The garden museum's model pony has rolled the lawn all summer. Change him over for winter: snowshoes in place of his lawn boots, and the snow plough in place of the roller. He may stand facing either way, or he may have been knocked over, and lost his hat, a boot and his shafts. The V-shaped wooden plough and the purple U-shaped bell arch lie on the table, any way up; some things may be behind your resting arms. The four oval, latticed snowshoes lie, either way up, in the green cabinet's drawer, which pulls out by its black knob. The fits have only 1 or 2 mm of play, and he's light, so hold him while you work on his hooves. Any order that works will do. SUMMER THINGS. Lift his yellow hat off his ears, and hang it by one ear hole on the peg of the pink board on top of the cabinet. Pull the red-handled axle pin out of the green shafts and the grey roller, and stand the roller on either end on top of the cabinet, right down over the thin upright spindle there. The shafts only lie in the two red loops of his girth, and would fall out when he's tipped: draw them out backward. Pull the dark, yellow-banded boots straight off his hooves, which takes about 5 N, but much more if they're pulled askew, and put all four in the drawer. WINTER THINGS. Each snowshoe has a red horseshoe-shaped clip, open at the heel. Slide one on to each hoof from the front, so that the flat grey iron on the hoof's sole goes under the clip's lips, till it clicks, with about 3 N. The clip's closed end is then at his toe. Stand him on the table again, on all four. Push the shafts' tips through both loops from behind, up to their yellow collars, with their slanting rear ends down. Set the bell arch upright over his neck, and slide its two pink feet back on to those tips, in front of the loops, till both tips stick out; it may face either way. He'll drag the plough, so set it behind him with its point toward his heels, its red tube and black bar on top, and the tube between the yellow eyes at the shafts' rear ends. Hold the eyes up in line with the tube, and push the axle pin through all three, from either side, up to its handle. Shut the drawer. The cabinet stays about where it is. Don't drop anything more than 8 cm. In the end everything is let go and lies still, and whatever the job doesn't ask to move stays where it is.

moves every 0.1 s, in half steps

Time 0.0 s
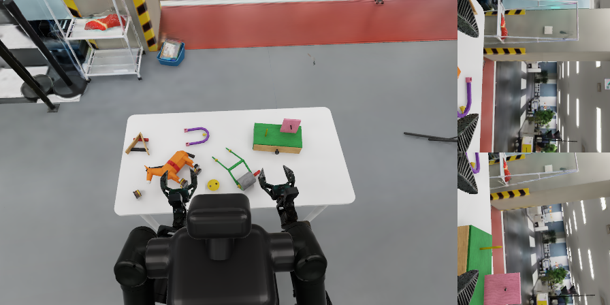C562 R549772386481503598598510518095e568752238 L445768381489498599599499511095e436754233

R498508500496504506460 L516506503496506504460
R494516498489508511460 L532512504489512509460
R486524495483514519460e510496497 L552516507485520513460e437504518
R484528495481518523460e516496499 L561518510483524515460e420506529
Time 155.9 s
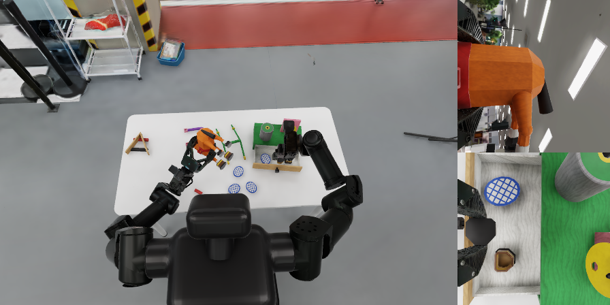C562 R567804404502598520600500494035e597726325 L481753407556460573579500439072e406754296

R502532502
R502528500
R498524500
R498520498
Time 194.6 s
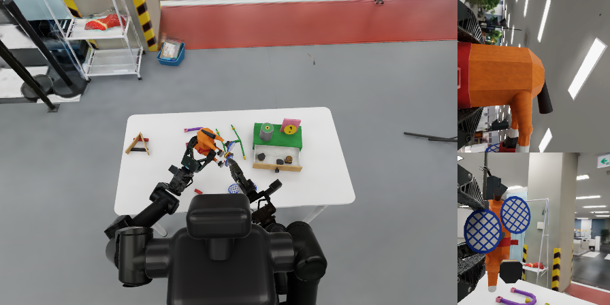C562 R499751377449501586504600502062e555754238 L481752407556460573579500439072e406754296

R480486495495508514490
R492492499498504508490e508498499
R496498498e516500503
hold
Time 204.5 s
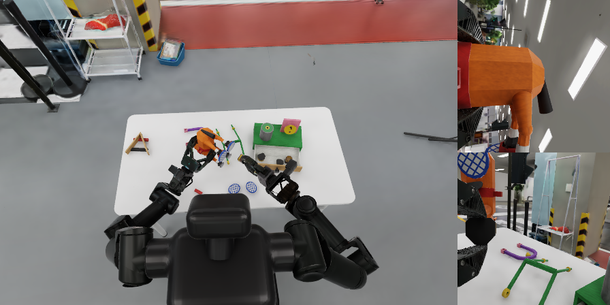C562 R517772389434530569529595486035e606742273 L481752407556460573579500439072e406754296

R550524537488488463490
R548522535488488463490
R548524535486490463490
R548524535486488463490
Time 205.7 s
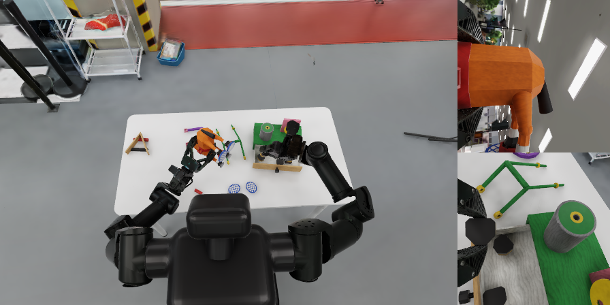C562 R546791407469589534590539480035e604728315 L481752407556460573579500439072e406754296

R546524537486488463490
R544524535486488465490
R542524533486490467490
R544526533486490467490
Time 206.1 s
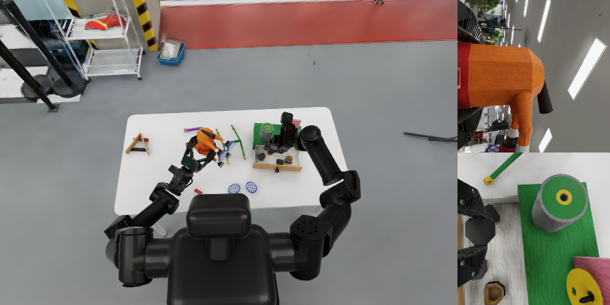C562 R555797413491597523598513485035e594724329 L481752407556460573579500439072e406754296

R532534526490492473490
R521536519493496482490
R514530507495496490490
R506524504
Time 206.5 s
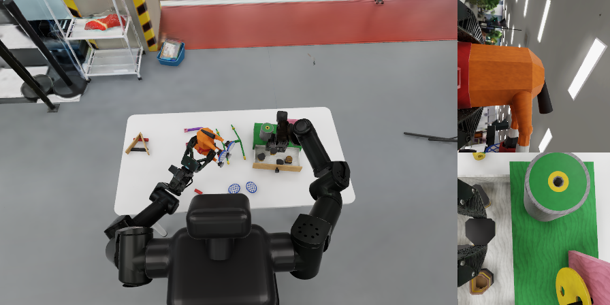C562 R559803416501598518599501489035e586721336 L481752407556460573579500439072e406754296

R504524502
R502524500
R502520500
R502516500
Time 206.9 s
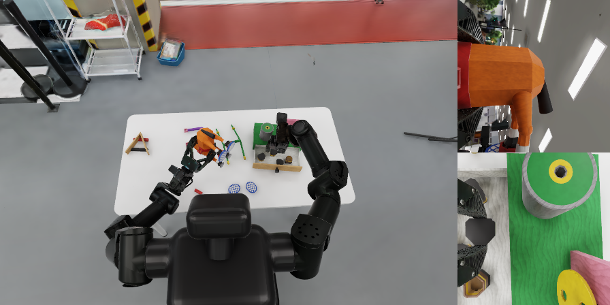C562 R559807416501598518599501489035e585721337 L481752407556460573579500439072e406754296

R500510500
R500512500
R500514500
R500516498
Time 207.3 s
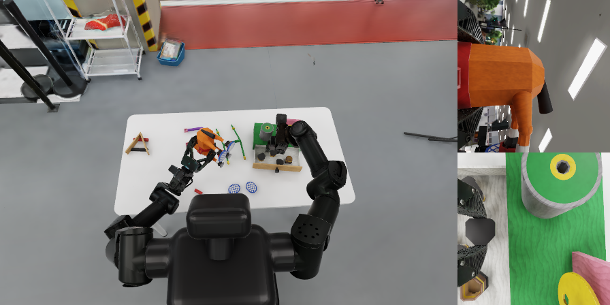C562 R559809416501598518599501489035e584722337 L481752407556460573579500439072e406754296

R500510498
R500506498
hold
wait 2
R500502500498500498518
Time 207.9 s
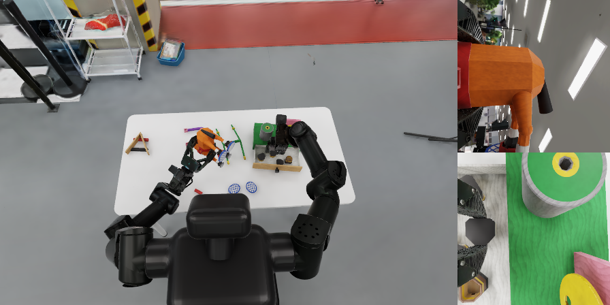C562 R559810416501598518599501489035e584722337 L481752407556460573579500439072e406754296

R500500500500500498518
R500498500500500500516
R502500500500500500508
hold
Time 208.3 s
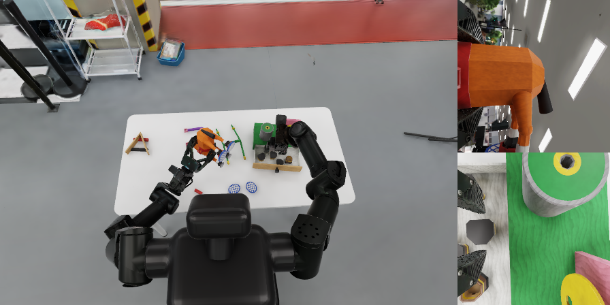C562 R560811416502598518599500489052e584722337 L481752407556460573579500439072e406754296

hold
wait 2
R498482494
R497466490
R486458473502490502511
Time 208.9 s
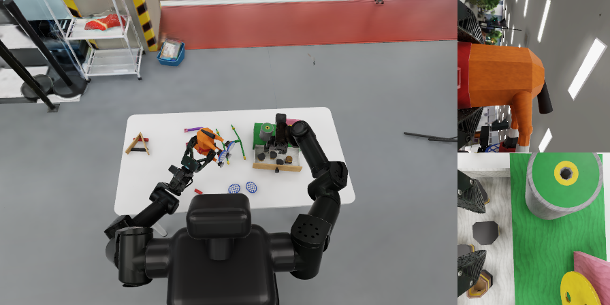C562 R559806414502598518599500490053e586722336 L481752407556460573579500439072e406754296

R477458454502484502511
R468472442502478502508
R462488437502476502500
R462494435500474500500
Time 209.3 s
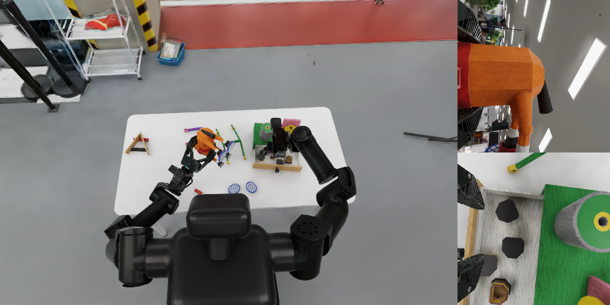C562 R552801403498598519600501505062e593725329 L481752407556460573579500439072e406754296

R462498435500474500500
R462500437502474500500
R462502433502474500500
R473502454500482500500
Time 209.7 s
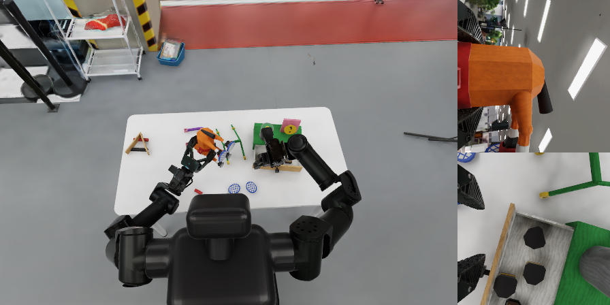C562 R544801391495598519598501522062e597727324 L481752407556460573579500439072e406754296

R473504454500482500500
R467508446502478500500
R462510435500474500500
R475508454500482500500
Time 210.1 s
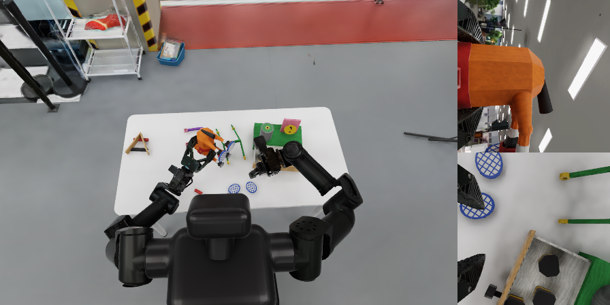C562 R538802381492598519593501536062e598729322 L481752407556460573579500439072e406754296

R480510465500484500500
R482512465500486500500e508496495
R480512465500486500500e508496495
R486510473500488498500
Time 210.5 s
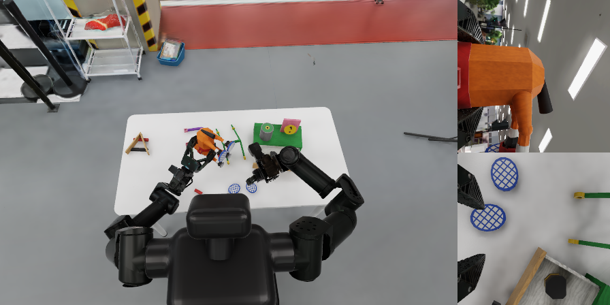C562 R535804376490598518590501544062e599729320 L481752407556460573579500439072e406754296

R487508477500490500500
R489508483500494500500
R493506486500494500500
R493508488
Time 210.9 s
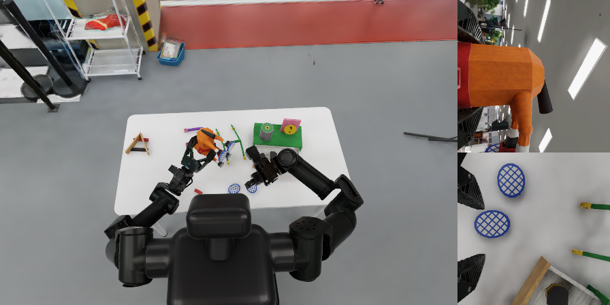C562 R533805372490598518587500549062e599730320 L481752407556460573579500439072e406754296

R491508485500494500500
R491508485500494500500
R491508485500494502500
R495506490e506492502
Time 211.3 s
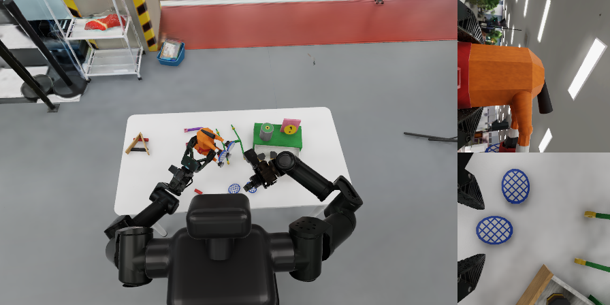C562 R531807370488598518585501552062e599730319 L481752407556460573579500439072e406754296

R498502496e506490504
R504500502
hold
hold
R500514502
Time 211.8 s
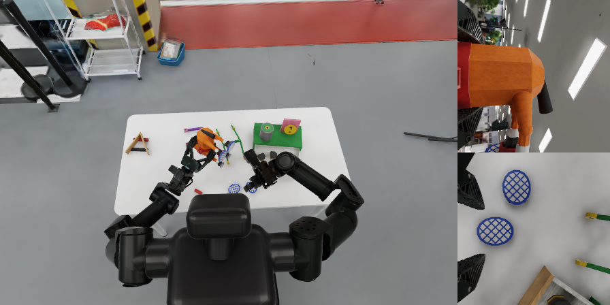C562 R531807370488598518585500552062e600730319 L481752407556460573579500439072e406754296

R498528504
R494540502
R494546502
R494544502
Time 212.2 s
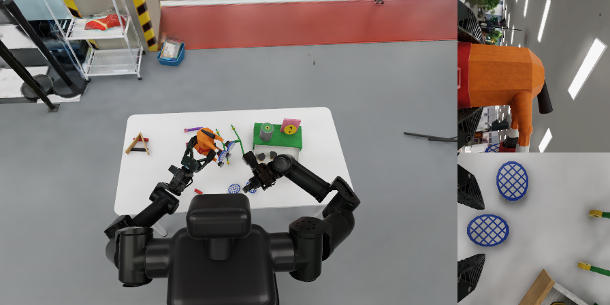C562 R530814371488598518585500552062e598732319 L481752407556460573579500439072e406754296

R496538502
R496524502
R498514500
R498506500
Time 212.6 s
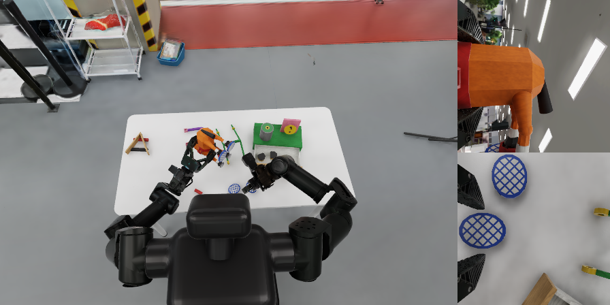C562 R530819372488598518585500552062e596734319 L481752407556460573579500439072e406754296

R498504498
R498502498500500498460
R500502498500500498460
R498500498500500500460
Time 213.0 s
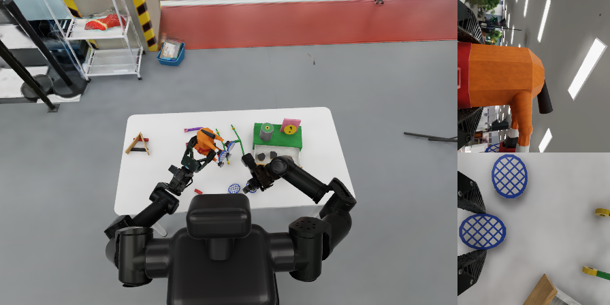C562 R530819372489598518585500552050e596734319 L481752407556460573579500439072e406754296

R500500500500500500460
R502500500500500500460
R502500500500500500460
R502488500
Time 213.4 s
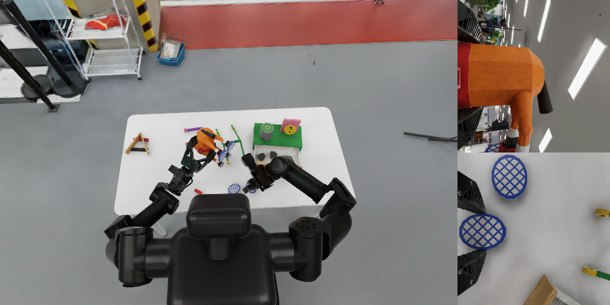C562 R530819371489598518585500552050e596734319 L481752407556460573579500439072e406754296

R502478498
R502456500
R502438500
R504430504
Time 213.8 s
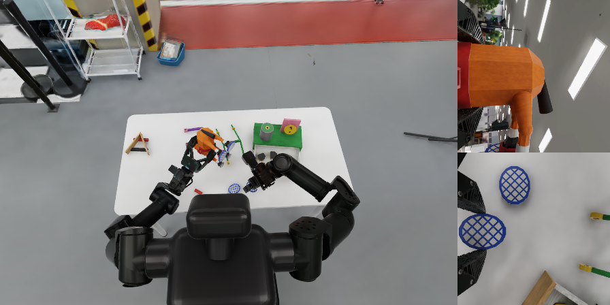C562 R530810370489598517585501552050e598731320 L481752407556460573579500439072e406754296

R504432504
R504448504
R502462504
R502482502
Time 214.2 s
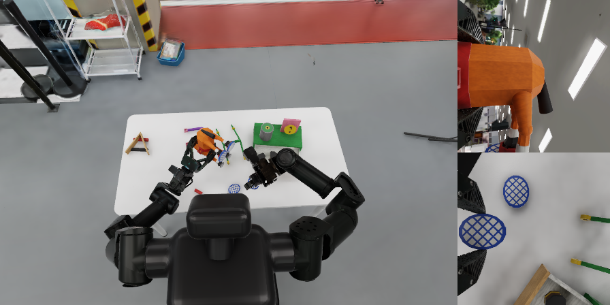C562 R530801370489598518585500552050e600727321 L481752407556460573579500439072e406754296

R500492504e506488506
R500498502e504490504
hold
hold
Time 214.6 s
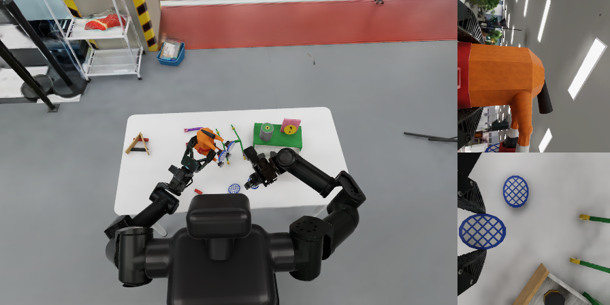C562 R530801370489598518585500552050e601726321 L481752407556460573579500439072e406754296

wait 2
R494494502506498504490
R488490503513496511490
R480486503519494519490
R476484500523494521490
